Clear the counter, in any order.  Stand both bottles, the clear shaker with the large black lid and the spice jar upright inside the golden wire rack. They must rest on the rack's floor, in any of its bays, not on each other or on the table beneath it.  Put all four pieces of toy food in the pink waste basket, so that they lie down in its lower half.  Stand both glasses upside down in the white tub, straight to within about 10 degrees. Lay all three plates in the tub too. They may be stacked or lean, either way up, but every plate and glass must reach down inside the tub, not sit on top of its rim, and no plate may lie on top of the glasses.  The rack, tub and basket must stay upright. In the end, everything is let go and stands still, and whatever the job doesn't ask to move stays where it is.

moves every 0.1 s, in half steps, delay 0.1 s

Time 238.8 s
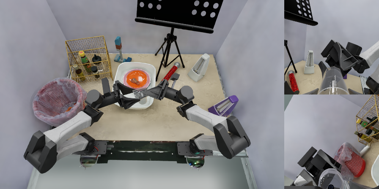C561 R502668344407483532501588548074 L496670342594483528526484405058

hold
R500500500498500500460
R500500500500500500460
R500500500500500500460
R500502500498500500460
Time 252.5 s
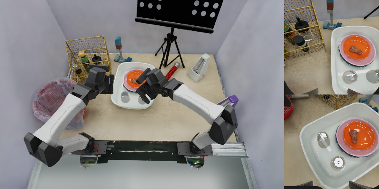C561 R507694354448575540561499579074 L452686363508567574600499490056

R587458477504526506500 L563506552500462494505
R587460475504526506500 L565508552500460494500
R585462473504524506500 L567510548500462494500
R581462475506524506500 L569514548500464494500
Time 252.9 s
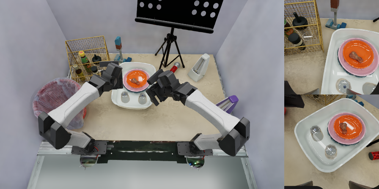C561 R520690349452574547570500572074 L461690371495570571600499507057

R577466476506522506500 L571516548500464494500
R573470476504522506500 L571516546500466492500
R567474478504520504500 L573522546502466492500
R559476481504518504500 L575526548502466492500
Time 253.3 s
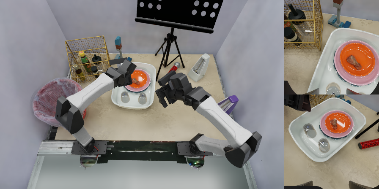C561 R531686345456573553577499564074 L471696377484574566597500524057

R553478481504516504500 L575528546502468492500
R537484486504512504500 L575534546502468492500
R524488491502508502500 L575538546502468494500
R516494495 L573538544504470494500
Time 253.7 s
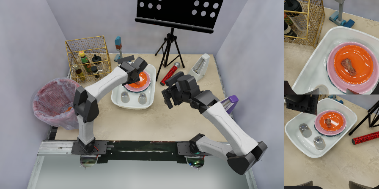C561 R537684343459571557580499560074 L480702384474576559592502539057

R514494495 L562544540506474494500
R514494497 L550542535506478494500
R512492497 L540538532504482494500
R512492497 L536534526504486496500
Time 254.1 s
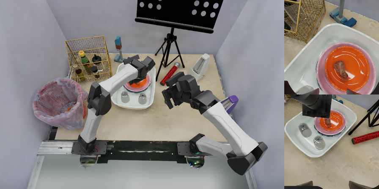C561 R537684343459571557580499559074 L487709390467577555586501550057

R512492497 L527522516504490498500
R512492497 L519520513504494498500
R512492497 L515520513
R510492497 L513522515
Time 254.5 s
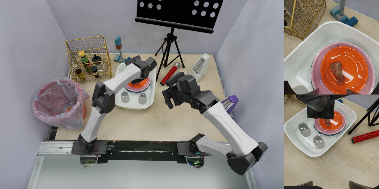C561 R538684343460572556581499559074 L489713393466577554584499554057

R506490498 L507528510
R504492498 L506534508
R502494500 L502540504496500506500
R502494500 L500544504494498506500
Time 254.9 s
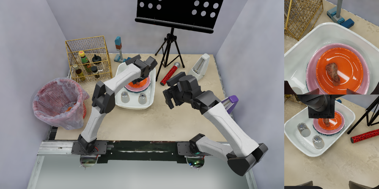C561 R538684343460572557581500558074 L491713395468576556584495554057

R502494500 L498540502494498506500
R502494500 L498534502496500506500
R502494500 L498526502
R502494500 L498522502
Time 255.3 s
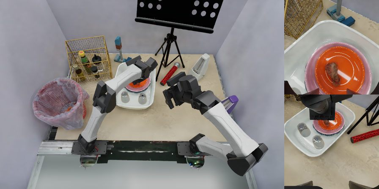C561 R538684343460572557582500558074 L491715395467576556584496554057

R502494500 L498520502
R502494500 L498518502
R500494500 L498518502
R500496500 L498518502
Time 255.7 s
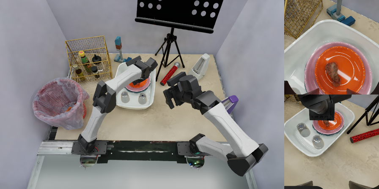C561 R539683343460572557582500558074 L491716395467576556584497554057

R500496500 L498518502
R498496500 L498518502
R498496500 L498518502
R498496498 L498516502
R500496500 L498516502
R498496500 L498516502
R498496500 L498516502
R498496500 L498516502
R498496500 L500514502
R498496500 L500506500
R498496500
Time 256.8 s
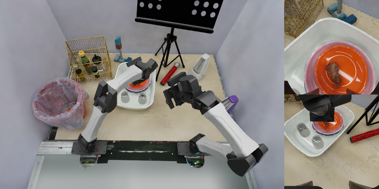C561 R539683343460572557582500557074 L491718395465576555584499555057

R498496500 L502496502
R498496500 L502496502
R498496500 L502496502
R500496500 L502496502
R500496500 L502496500
L502496500
L502496502
L502496500
L493506516500498498500
L482516531500496500500
L474524544500494500500
L477524545
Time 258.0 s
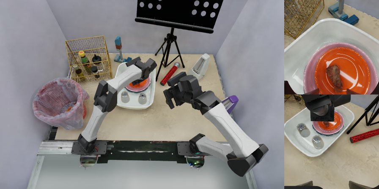C561 R539683343460571558582500557074 L488721397464576554583500556057

L488512535502496498500
L497508524
L505508518
L505512514
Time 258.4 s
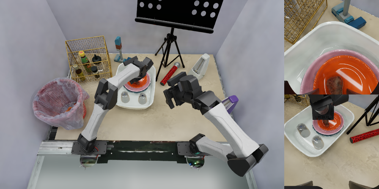C561 R539683343460571558582500557074 L484725402461576552581501559057

L502510508
L498516502
L498520500
L498524498
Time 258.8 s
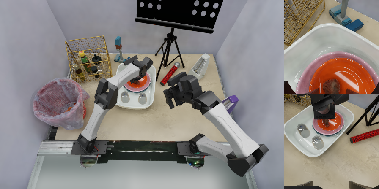C561 R539683343460571558582500557074 L485726405463575554581498559057

L496528496
L494530496
L496524494
L496518494
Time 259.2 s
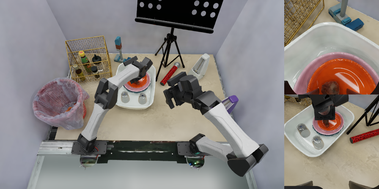C561 R539683343460571558582500557074 L485728406463575554581498559057

L500514494
L500512494
L500512494
L502512494
L500512494
L500512494
L500512494
L500512492
L500510492
L500510494
L500510494
L502510494
L500510494
L500510494
L502510494
L502510494
L500510494
L500510494
L502510494
L502510494
L500510494
L500508494
L502510494
L502508494496502500460
L502508494496502500460
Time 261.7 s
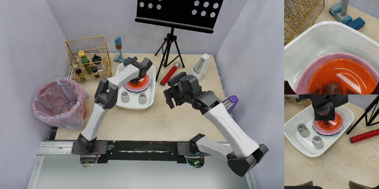C561 R539683343460571558582500557074 L484729406463575554581498559049

L502508494496502500460
L501514490494502498477
L501518488492502498500
L501520486492502498500
